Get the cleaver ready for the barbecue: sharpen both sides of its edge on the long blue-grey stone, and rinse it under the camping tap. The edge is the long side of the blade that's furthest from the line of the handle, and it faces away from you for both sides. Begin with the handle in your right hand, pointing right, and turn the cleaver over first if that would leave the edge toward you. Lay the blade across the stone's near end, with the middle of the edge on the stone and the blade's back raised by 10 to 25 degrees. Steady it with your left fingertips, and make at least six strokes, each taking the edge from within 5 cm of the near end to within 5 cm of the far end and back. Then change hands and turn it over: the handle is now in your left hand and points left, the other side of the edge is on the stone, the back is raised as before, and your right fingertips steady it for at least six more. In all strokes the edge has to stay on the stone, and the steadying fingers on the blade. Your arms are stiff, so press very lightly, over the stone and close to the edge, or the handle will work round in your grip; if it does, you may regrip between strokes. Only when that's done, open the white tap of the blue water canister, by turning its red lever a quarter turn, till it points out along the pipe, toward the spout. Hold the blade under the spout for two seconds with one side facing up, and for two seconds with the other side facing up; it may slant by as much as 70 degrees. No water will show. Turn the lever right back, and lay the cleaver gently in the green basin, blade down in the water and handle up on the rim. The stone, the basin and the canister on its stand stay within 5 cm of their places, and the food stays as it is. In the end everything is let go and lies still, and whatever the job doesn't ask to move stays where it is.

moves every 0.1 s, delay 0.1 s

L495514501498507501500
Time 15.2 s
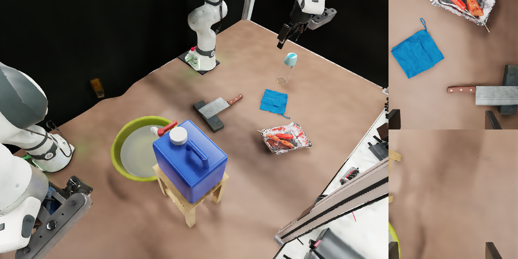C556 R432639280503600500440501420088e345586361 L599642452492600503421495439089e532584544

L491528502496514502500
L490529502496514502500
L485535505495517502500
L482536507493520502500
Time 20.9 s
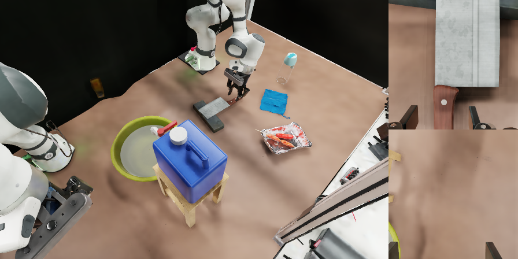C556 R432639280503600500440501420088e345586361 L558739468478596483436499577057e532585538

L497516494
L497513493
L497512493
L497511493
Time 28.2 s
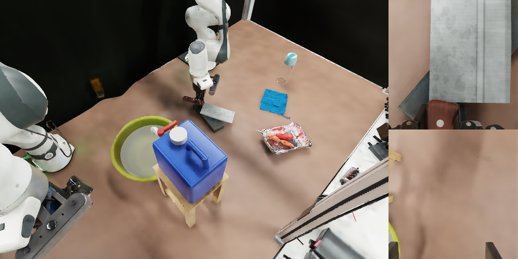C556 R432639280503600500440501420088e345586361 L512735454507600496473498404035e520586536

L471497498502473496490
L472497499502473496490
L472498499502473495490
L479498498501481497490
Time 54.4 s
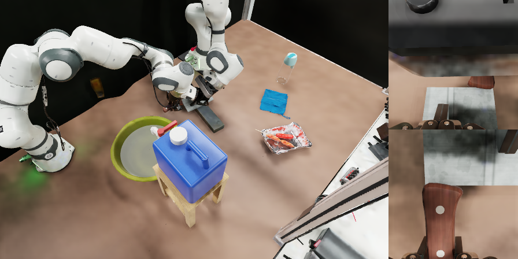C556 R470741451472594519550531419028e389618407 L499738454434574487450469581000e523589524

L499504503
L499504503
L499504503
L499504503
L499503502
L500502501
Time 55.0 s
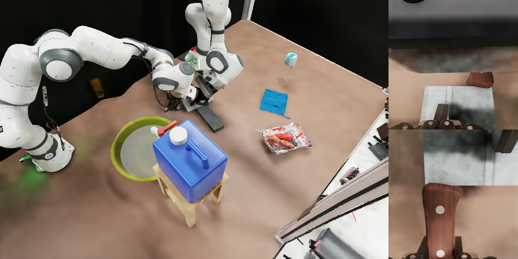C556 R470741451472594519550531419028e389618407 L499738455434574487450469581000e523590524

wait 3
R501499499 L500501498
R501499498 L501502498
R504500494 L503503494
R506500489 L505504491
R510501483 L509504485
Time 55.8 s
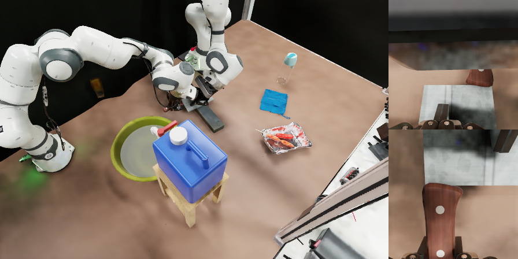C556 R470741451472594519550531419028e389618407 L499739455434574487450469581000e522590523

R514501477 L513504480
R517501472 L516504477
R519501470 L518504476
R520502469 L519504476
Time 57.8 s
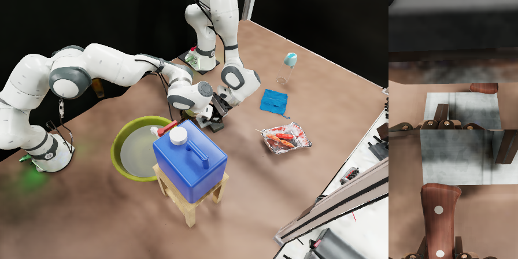C556 R488741424471593521548533419028e399627396 L515739425434574484449472582000e526600507

R500500497498497499490 L505503506504500500500
R497499501498497499490 L503502510504500500500
R495498504498497499490 L501502513504500500500
R492498509498497499490 L498502517504500500500
R490497512498497498490 L496502521504500500500
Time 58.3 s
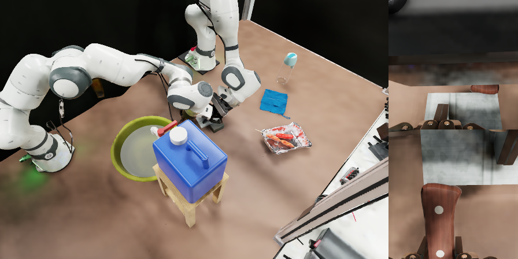C556 R488741424471593521548533419028e399627397 L515739425434574485450471581000e526600506

R487497516498497498490 L493501526504500500500
R485496517498498498490 L491500529503500499500
R484496518498498498490 L489500530
R483495517498499498490 L488499530
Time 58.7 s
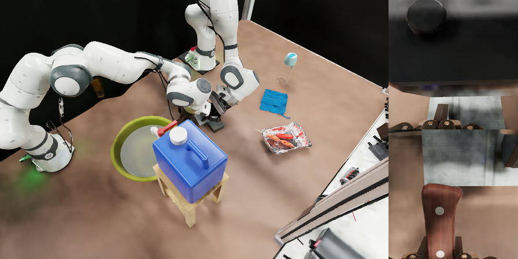C556 R485742429470593520549533420028e398627399 L513740429433573487450469581000e526599508

R483494516499499497490 L488498529
R482493516499500497490 L488498529
R482493516499500497490 L488498529
R481492516 L488498529
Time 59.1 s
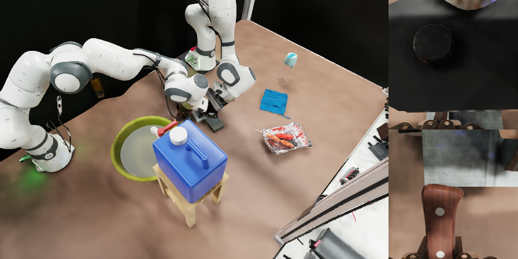C556 R482742435469593519549533419028e397626402 L510740435433573487450469581000e525597511

R481492517 L488499529
R481493517500500497490 L488499529
R481493517500500497490 L488499529
R481493517501500497490 L488499529
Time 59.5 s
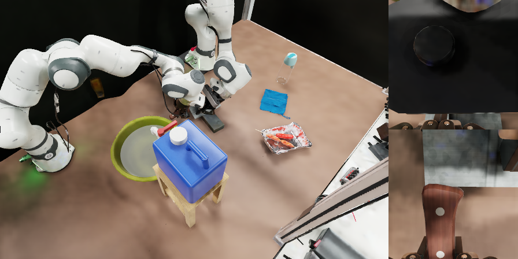C556 R479742441469593518549532419028e395624404 L506740441433573487450468581000e524595514

R481492517501500497490 L488499529
R481492516 L489499528
R484492512 L492499523
R486492510 L493499521
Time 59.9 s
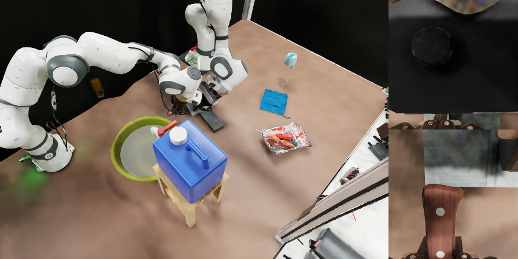C556 R475742446470593518550532419028e393623405 L502740446433573487450468581000e524593518

R487493508 L494498519
R488493508 L495498518
R488494507 L495498517
R488494507 L495498517
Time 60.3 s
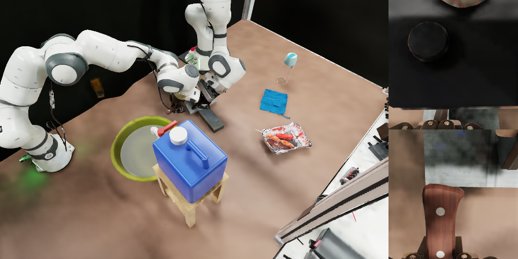C556 R473742449470594518550532420028e392622406 L500739450433573487450468581000e523592520

R488494507 L495498516
R488495507 L495498516
R489494505 L496498514
R491494503 L497498511
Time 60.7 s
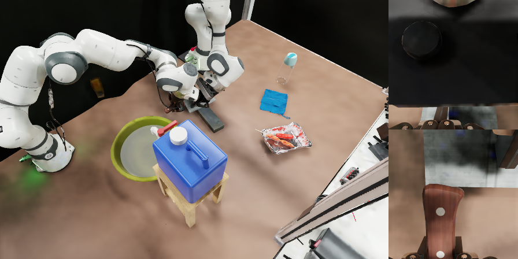C556 R472742451470594518550532419028e392622407 L499739452433573487450468581000e523591521

R492494501 L499498509
R493494500 L500498507
R493494500 L500498507
R493494499 L500498506
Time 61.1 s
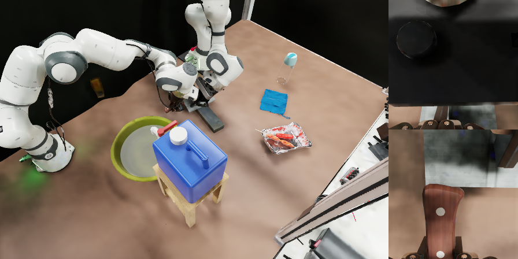C556 R471742452470594518550532420028e391621407 L499739453434574487450469581000e523590522

R493494498 L500498505
R493496497 L500499503
R493499496
R493502496 L501502501
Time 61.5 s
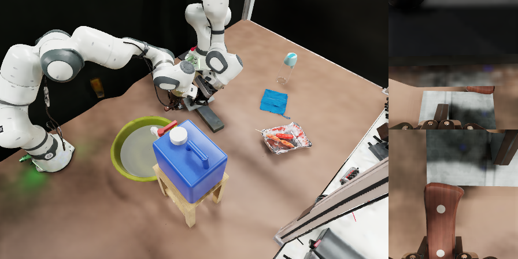C556 R471740452473594519550531419028e389619407 L498738454434574487450469581000e523589524

R494504496 L501503501
R495505497 L502503500
R497505497 L502503500
R498504498 L502503500
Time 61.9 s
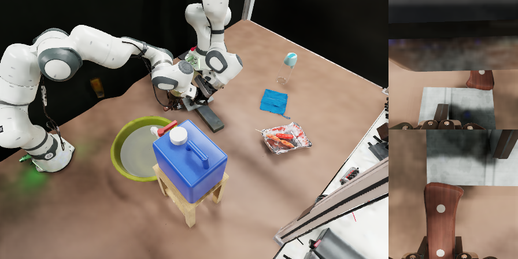C556 R470740452473594520550531419028e389617407 L498738455434574487450470581000e523589525

R499503498 L501502499
R499502499 L501502499
R499502499 L501502499
R499502499 L501502499
R499502499 L501502499
R500502499 L501502499
R500502499 L501501499
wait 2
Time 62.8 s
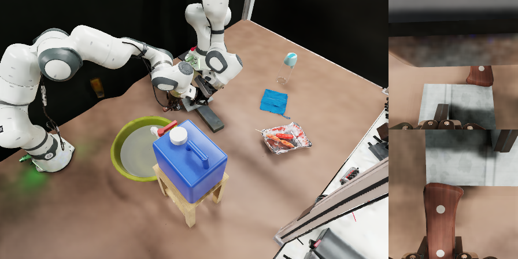C556 R469740452472594519551531420028e389617407 L498739455434574487449469581000e523589524

R502500500
R503500500
R503499500
R503499501
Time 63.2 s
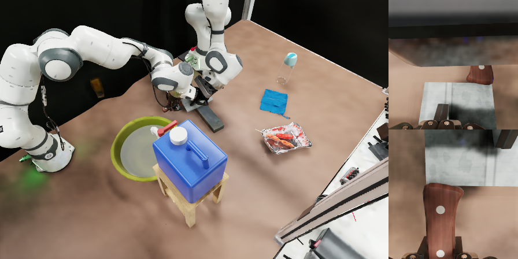C556 R469741451472594519551532420028e389618407 L498739455434574487449469581000e523590524

R504499500501500500490 L501501498
R505499499502499501490 L501502497
R507500495 L503502494
R510500492 L505503491
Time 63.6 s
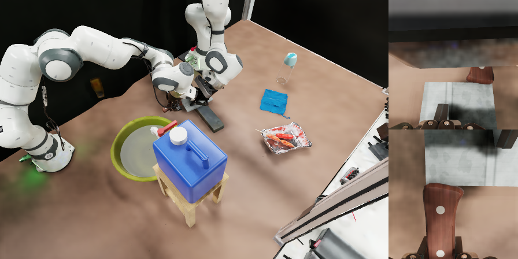C556 R469741451471594519551532420028e389618406 L499739455435575487449469581000e523590524

R514501487 L508503486
R517501483 L511503482
R521501480 L513502479
R523500478 L514502477
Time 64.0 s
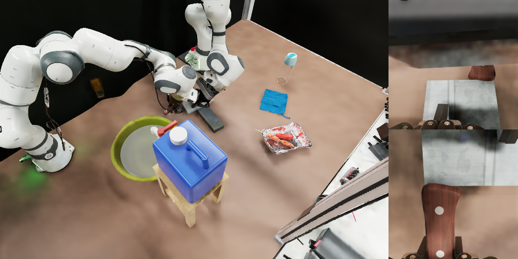C556 R470741447469593520551534421028e391619405 L501739451435575487449470581001e523591522

R525500477500501497490 L513501476
R500500500500500500490 L500500500500500500500
R500500500 L500500500
R498500504 L497500504
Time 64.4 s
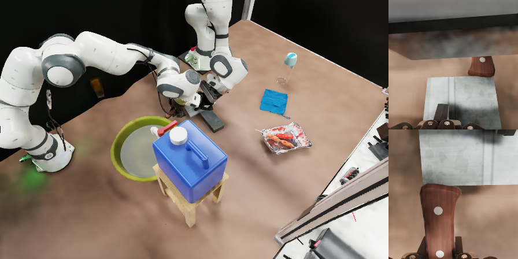C556 R473741441468592521551535421028e392620403 L504739447436575487449470580001e524592519

R498500504 L497500504
R498499504 L497500504
R496499514500501499490e496498505 L497500504
R491498531499503498490e491495511 L497500504
R488497540499505497490e488493514 L497500504
R489497537499504497490e489493512 L498499503
R493497527500503496490 L499498500
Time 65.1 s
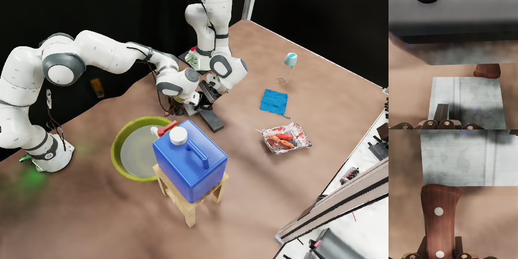C556 R471741446467592520549535420028e392620404 L504740448435575488449469580001e524592519

R498497515500502496490 L500495496
R501497507501502496490 L500494494
R502497505501503496490 L500493494
R502497505501503496490 L500493494
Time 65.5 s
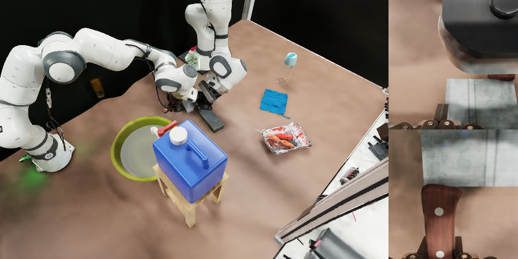C556 R469741450467592520549534420028e391620406 L504741449435575489449468580001e524592519

R501497505501502496490 L500494495
R500496504501502497490 L500494497
R499496503 L500496499
R499496502 L500498500
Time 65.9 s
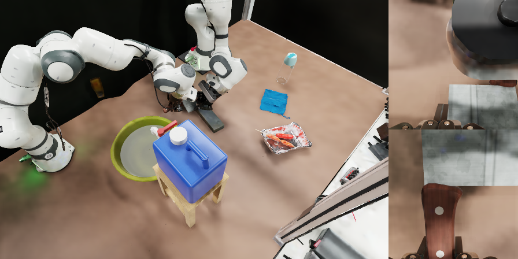C556 R470741451471593521548533419028e390619406 L504740447435575488449470580001e524592519

R500498501
hold
L500501502
R501502501 L500501502
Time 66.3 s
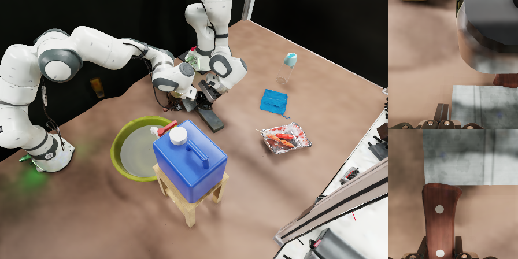C556 R470740451471593521548533419028e389618406 L504739447435575487449470581001e524592519

R501502500 L500501502
R501502500
R501502500
R501502500
R501502500
R501502500
R501502500
R501502500 L494499506e499498505
R501502500 L484498520500500502500e498494513
R501502500 L480497527e497492517
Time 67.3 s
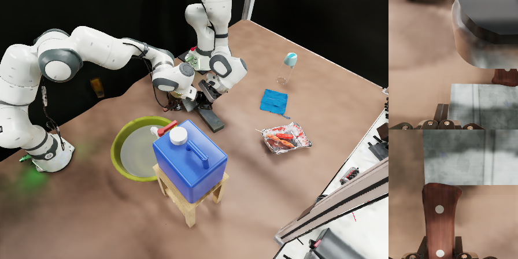C556 R470740451471593521548533419028e389618406 L503739448435575487449470580001e524591520

R501502500 L484496523e498493516
R501502500 L490496515
R501502500 L494497509
R501502500 L496499504
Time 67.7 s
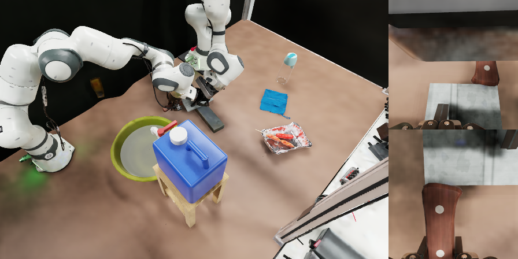C556 R469740452471593522548533419028e389618406 L499739454434574487449469580000e524590523

R501502500 L497500502
L498500501
L498500500
L498500500
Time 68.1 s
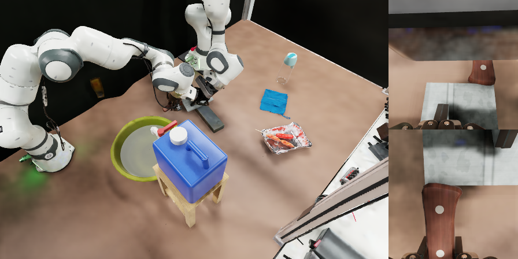C556 R469740452471593521548533419028e389618406 L499739455434574487449469580000e524590524

hold
hold
R502499499
R501498499
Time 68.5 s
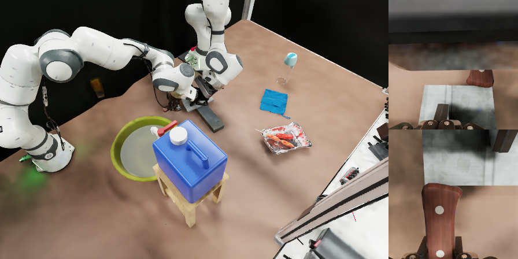C556 R469741452471593521548533419028e390618406 L498739455434574487450469581000e523590524

R501498499
hold
hold
hold
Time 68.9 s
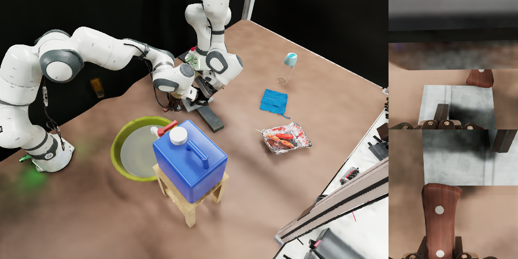C556 R470741452471593521548533419028e390618406 L499739455434574487450469581000e523590524

hold
R500499499500499500490 L500501500
R501499497500498500490 L500501499
R504500493 L502502496
R506500489 L504502493
R510500484 L507502488
R512501480 L509502483
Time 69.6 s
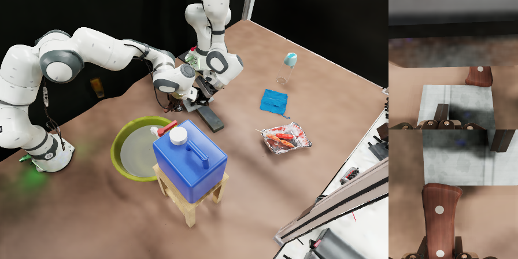C556 R471741450471593522549534420028e390619405 L499739454434574486449470580000e524590524

R514501475 L512503478
R515502473 L514505475
R515502473 L515506474502502501500
R514502473 L516508473503502501500
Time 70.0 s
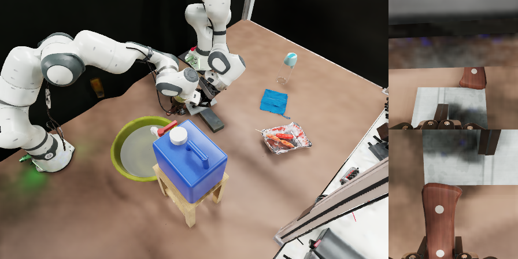C556 R475740444472593523549534420028e392620403 L502737449435574484448471580000e524590523

R514502474 L517509473503502501500
R514502474 L518509473503502501500
R514502474 L518509473503502502500
R514503474498498501490 L518509474503502502500
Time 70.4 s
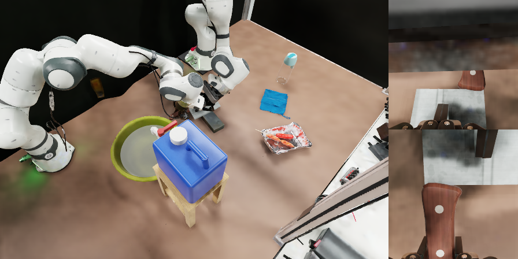C556 R480740437472593524548535420028e394622401 L506737442435575484448472581000e524592519

R514503473497498501490 L518509474503502502500
R514503473497498501490 L518509474503502501500
R514503473497498501490 L518509474503502501500
R514503473497498501490 L518509474503502501500
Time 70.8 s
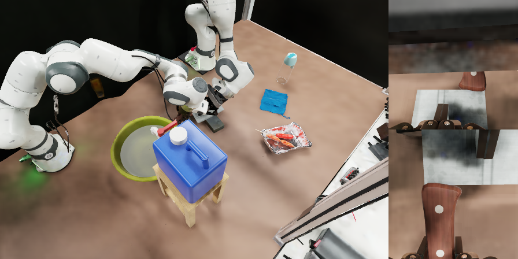C556 R484740431471593524548535420028e397624398 L510737435435575484448472581000e525595514

R513503473497498500490 L518509475503502502500
R513503474497499500490 L518510476504502502500
R510502479497499500490 L516510480504502502500
R507502483497498501490 L514511484504502501500
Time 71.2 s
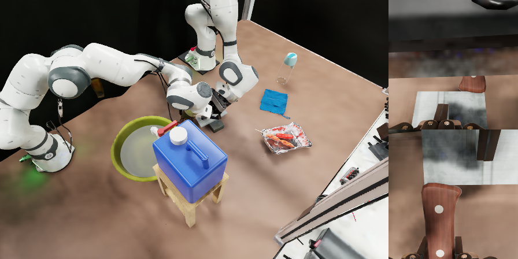C556 R488741424472593524548535420028e399626396 L514737428435574484448472581000e526597511

R503501490497498501490 L509511490503502501500
R500501495497498501490 L506511496503502501500
R497501500497498501490 L503510501503502502500
R495501503497498501490 L501509503503502502500
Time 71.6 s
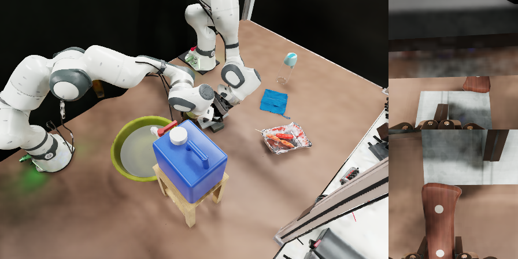C556 R489740422472593524548535420028e400628395 L516738425435575484448472580000e526599508

R492500507497498501490 L499508506503502502500
R489499511497498501490 L498507509503502502500
R487499514497499501490 L495507513503502501500
R485499516 L493506516503502501500
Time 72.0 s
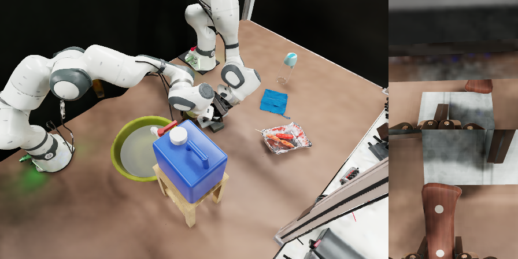C556 R489740424471593523549535420028e400628396 L516738426435575485448471580000e526599508

R482499517 L490504520
R480498518 L488502522
R479498519 L486502524
R478497520 L486502525
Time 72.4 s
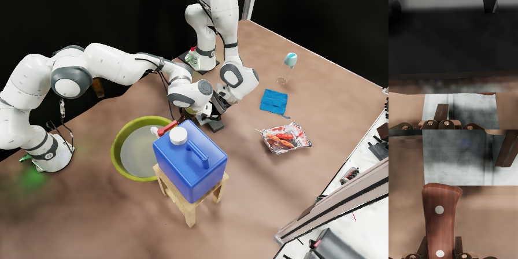C556 R487741428470593522550535421028e399628398 L514739430434574487449469580000e526598509

R478496521 L486502525
R477495521 L486501524
R477494521 L487502524
R477494521 L487502523
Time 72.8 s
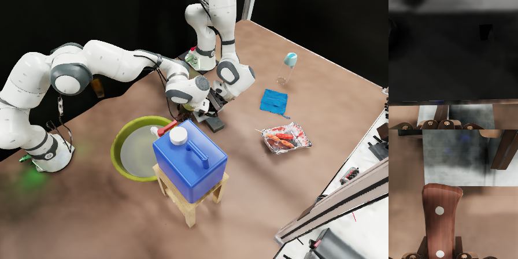C556 R483741434469593521550535421028e398627400 L510739436434574488449468580000e525596512

R477494521 L487501523
R477494521 L487502523
R476494521 L487502523
R476494521 L487502523
